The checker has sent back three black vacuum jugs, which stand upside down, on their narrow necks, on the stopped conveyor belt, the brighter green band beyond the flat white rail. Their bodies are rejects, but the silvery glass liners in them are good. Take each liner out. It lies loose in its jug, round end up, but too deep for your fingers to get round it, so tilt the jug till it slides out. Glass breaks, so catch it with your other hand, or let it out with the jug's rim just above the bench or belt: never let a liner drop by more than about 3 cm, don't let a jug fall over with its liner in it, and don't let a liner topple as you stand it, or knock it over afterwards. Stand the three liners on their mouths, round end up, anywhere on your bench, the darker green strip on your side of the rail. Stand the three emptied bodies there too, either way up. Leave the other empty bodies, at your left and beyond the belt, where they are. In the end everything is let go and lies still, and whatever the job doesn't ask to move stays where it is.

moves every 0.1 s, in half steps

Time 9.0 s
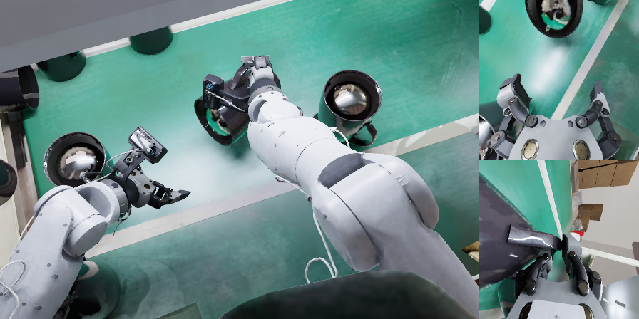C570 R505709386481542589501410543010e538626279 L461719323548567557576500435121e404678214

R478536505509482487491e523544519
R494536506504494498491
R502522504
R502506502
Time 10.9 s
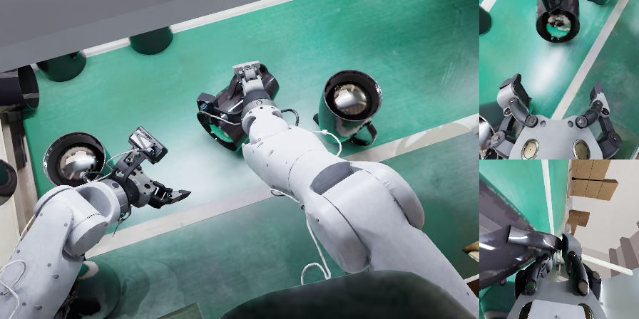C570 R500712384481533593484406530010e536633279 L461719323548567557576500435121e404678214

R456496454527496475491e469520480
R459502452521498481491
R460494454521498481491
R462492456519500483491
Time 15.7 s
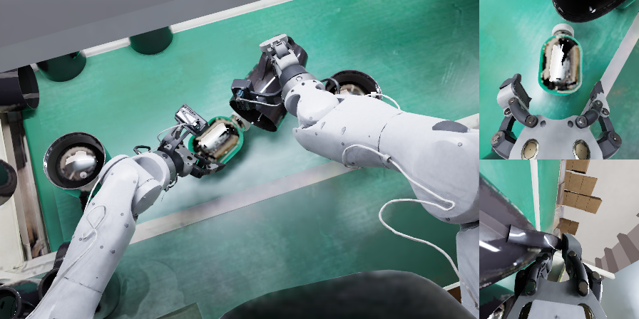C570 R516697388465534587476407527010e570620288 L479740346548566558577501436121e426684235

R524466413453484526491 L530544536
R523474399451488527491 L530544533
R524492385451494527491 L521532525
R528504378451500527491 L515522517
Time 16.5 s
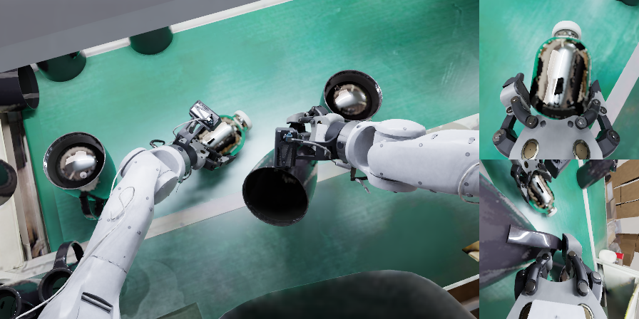C570 R526703341443566549505443582010e607606276 L484749352548566558577501436113e435682243

R542558382457514524491 L488480493494504506460
R542566384457516526491 L473460483489506513490
R542572386457520528491 L448440471483510525490
R542580386455522528491 L438432457476516535490
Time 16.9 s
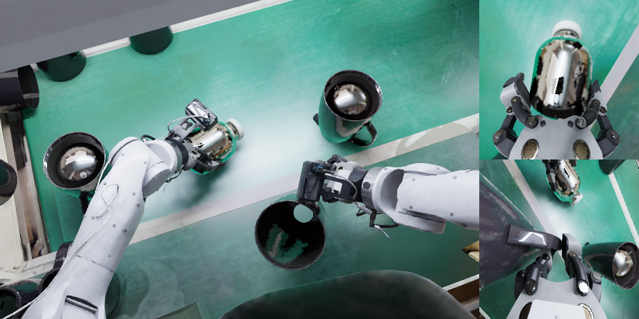C570 R534716318435567537524471593010e621614270 L476743345540580545572503431113e429680243

R540586390456526530491 L433432435474516539490
R540588392458528532491 L434436419472514541490
R539590396462528530491 L439450401472512541490
R535590402465526528491 L444456395472510541490
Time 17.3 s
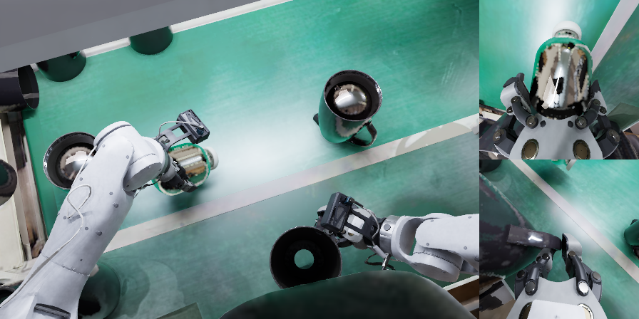C570 R541732299427560533543504590010e630628266 L462733326516596522564507423113e419673242

R528582424473520521491 L452466382472510541490
R521574441481514515491 L460470380472508540490
R510552465490506507491 L456476376470508544490e434338539
R505542478 L450478376471510550490
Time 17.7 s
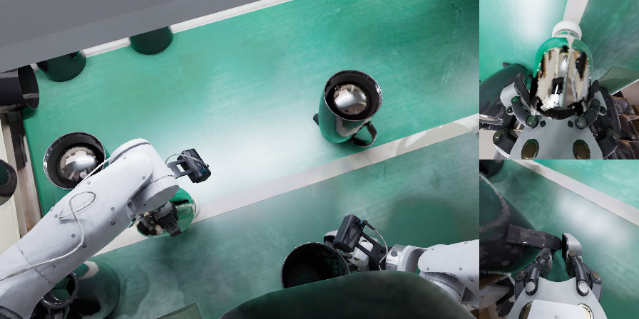C570 R545745289425557533550517585010e631639265 L455728300489599499558506419113e410653246

R498528494 L455482374469510552490
R498524494 L464486376467508550490
R498512494500500502526 L476492393468506548490
R498504496500500502526 L481496405468506546490
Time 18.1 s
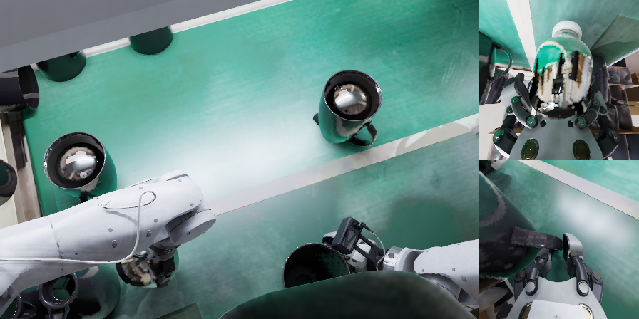C570 R545748289424556533550517585022e629641267 L450727275458588476554503416113e418631258

R500502496498500500521 L486500421474506537490
R500500496498498500505 L486504433479504529490
L492508452487502519490
L494510470495500510490e543486516
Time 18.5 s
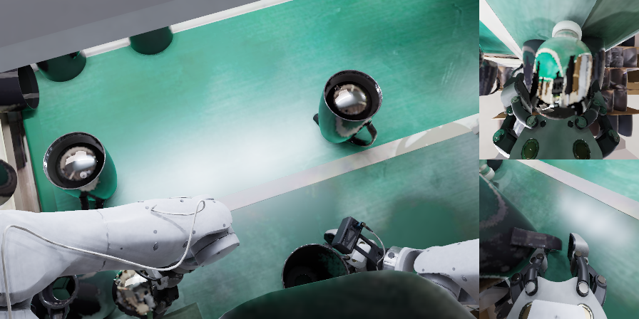C570 R545748289424556533550518585035e629641267 L449729262444576467552500414113e431627264

L497506486e528486509
L496498500
L498496504
L500498504
L500498502
L500498502
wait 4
R520486493 L498506502506500504490
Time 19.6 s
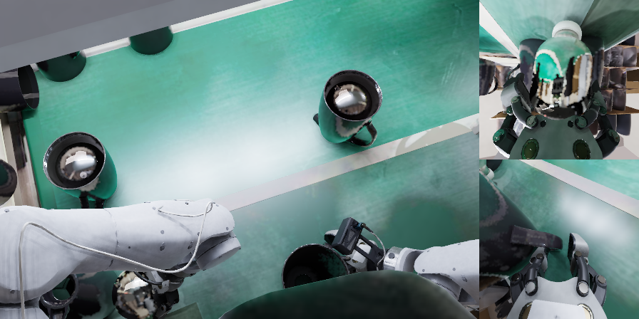C570 R546748288424557532549518585035e630641266 L448729261442575467552502415113e434625265

R539472484 L498516502512500507490
R547466488500504500500 L500522500514502507490e541490510
R546466496502508500500 L502524496512502505490e549486511
R538482528502522498500 L496518500508502506490
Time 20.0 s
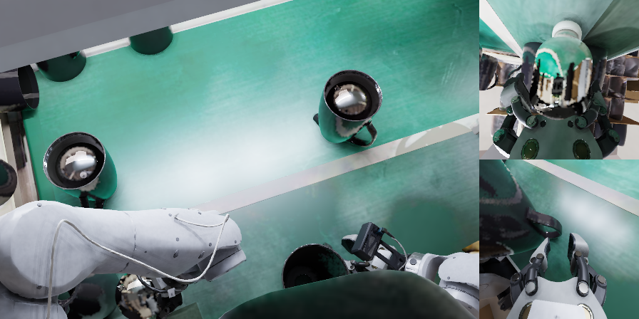C570 R554742286426557534552518583035e637636257 L449733262439575474551513415113e441624267

R531496554500534496500 L496518500504502504490
R528502577500544496500 L500512498502500502514e528492505
R529506587500554496500 L500506498500500500509e532484504
R529506591500556496500 L498500504500502500508
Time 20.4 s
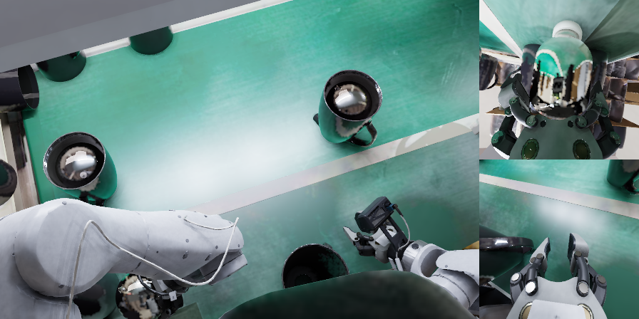C570 R562743303445560557578515560035e638638255 L448735261438575475551514415119e445622268

R527504589500556498500
R525500591502556500500 L518482507
R523498587502554500500 L535460514e538460498
R520494579502554500500 L547448522e548448496
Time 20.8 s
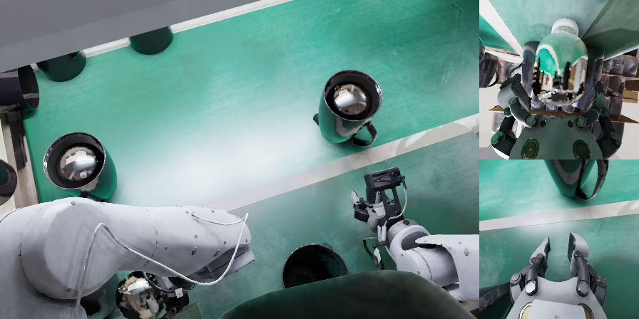C570 R570743321474560576597513522035e633643261 L453730262438574474551513415120e449618268

R518490575502556502500 L545444528
R513488563502556502500 L535458520
R511486556502554502500 L527474513
R504486544502552504500 L514488505e532476494
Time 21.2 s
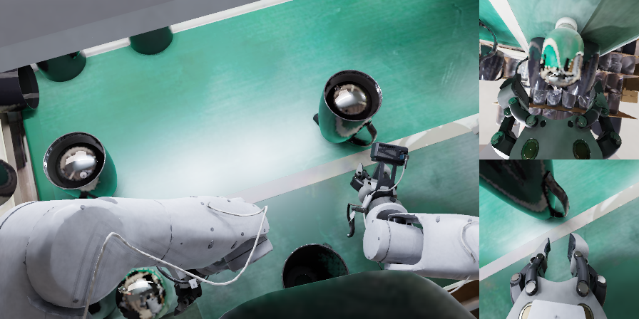C570 R575740334508559580597514481035e627650267 L459723265438575475551514415120e454612267

R504486536502550506500 L506496504e534478494
R499490526502540506500 L496498504
R501494520500532504500e462512530
R501500516500522502500e469498528
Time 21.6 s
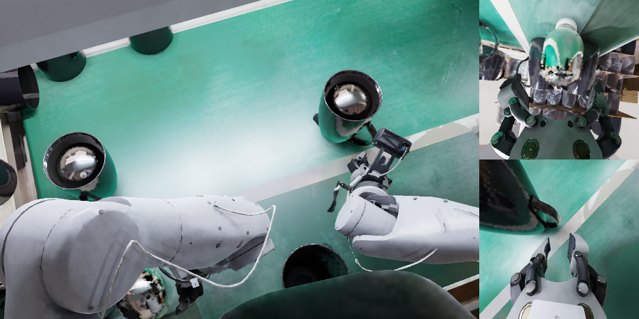C570 R576739338528560575587517454035e620655272 L459722266438575475551514415120e458610266

R499494520502512500500
R501498510 Le516494497
R500498506 Le516494497
hold
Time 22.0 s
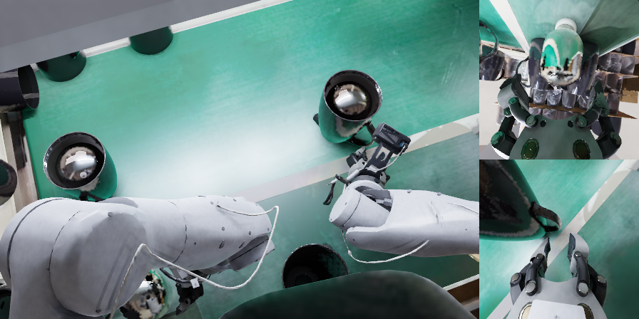C570 R576738340531559574586517451035e618655274 L459722266438575475551514415120e459609266

hold
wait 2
R509514520500498500500
R520530541500496500500
R529538549
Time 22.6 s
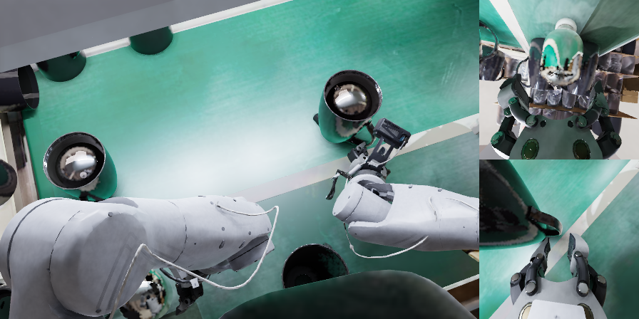C570 R578742345529559575586518453035e617655275 L459722266438575475551514415120e459609266

R524536547500498500500
R518532539
R518528531e479500515
R509516516500500498466e483498511
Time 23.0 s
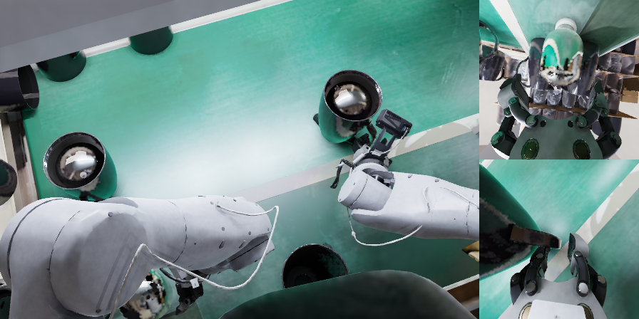C570 R582748353528560575586518453029e613656277 L459722266438575475551514415120e459609266

R502502506500500498466 Le512496497
R500500500500500500478 Le512496497
R500500500502500500490
R500498500502500500490
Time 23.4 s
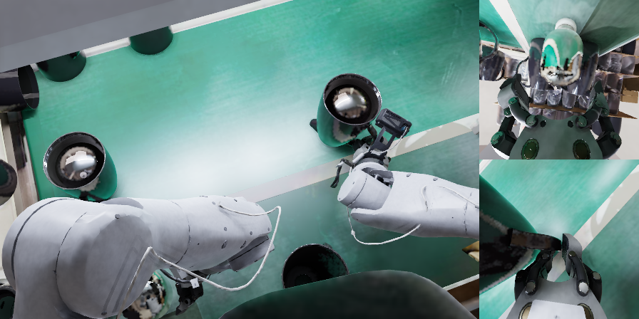C570 R582748353529559575587518453011e613655277 L459722266438575475551514415120e461608265

R500498500500500500491
R504478506500494496491 L513496525506498494500
R509456512500488492491 L525492549511494485500
R518438531501476482491 L530496579523488471500
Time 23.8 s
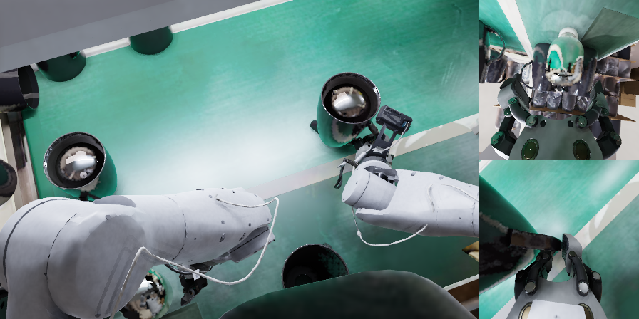C570 R583744354526560576591512460011e615651277 L462722272445580478554515417120e458607265

R524430545501466476491 L529502591528484460500
R525428551501460472491e510420505 L523502599534484456500
R521428553502460470491e500416508 L523502599536484454500
R509426558504458468491 L521500597536486454500e399506481
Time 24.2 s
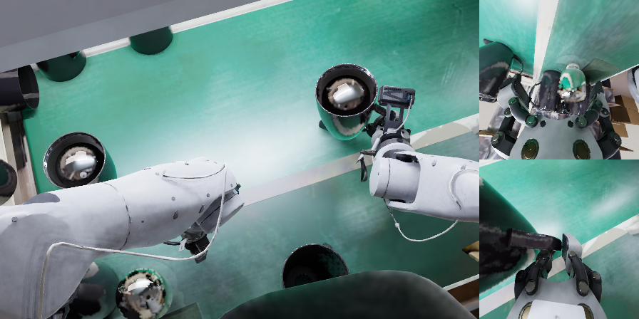C570 R586732363514557581599492488011e616638278 L468723292475597496566514427120e443604262

R497426558504458468491 L519502599538488454500e399522481
R491428559506460468491 L519504595538488454500
R483430559508458468491 L515500593538490456500
R471434558510460465491 L510496586538492456500
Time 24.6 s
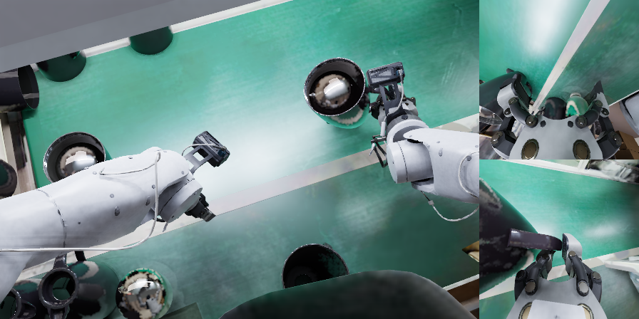C570 R583720373502552585594469517011e611626280 L472723313507597524575511435120e425608258

R465436556510460463491 L508494580538494456500e418550470
R449442553512460465491 L505492564538500456500e418556466
R443446551514462463491 L507492554538504454500
R430456544512464461491 L504496538534506458500
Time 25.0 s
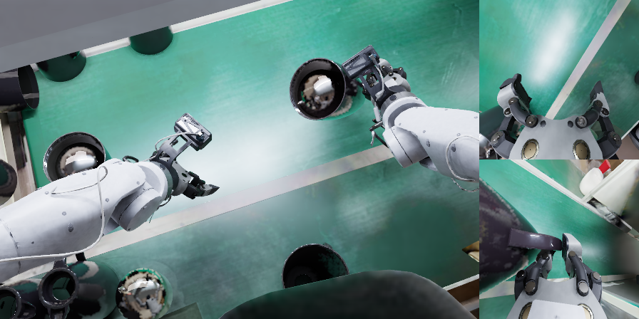C570 R573710383491547588575445538011e601619284 L475720326537579549576504435120e412618252

R420462542514464461491 L503500528530508464500
R408470537516466461491 L513512525523510473500
R403482529516468459491 L519524527515510479500
R393496520516472455491 L523528525507506490500e511550513
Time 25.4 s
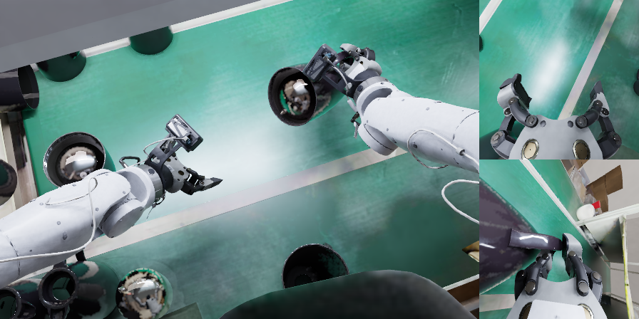C570 R556705390484542589546423545011e584618288 L478722332555562556571501430120e409627251

R389504516516474453491 L519528521e515538513
R384514510516478455491 L513514511
R390520506516482455491 L502506504
R406528501512488463491 L496502502
